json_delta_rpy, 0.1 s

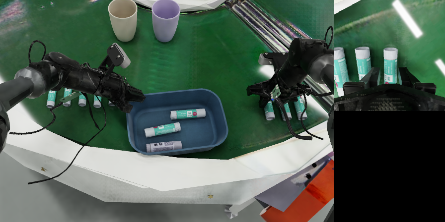R 401 -333 30, 1 1 -100, 0 100 1, 30. L 402 24 67, 10 -79 -61, 87 37 -33, 3. Camera 3 2 730, 47 -7 -88, -3 -100 6

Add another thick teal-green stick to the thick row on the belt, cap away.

{"right": {"position": {"x": 1.2, "y": 11.5, "z": 21.8}, "rotation": {"roll": 0.7, "pitch": -2.7, "yaw": -4.8}, "grip": 0.34}, "left": {"grip": 0.00}}
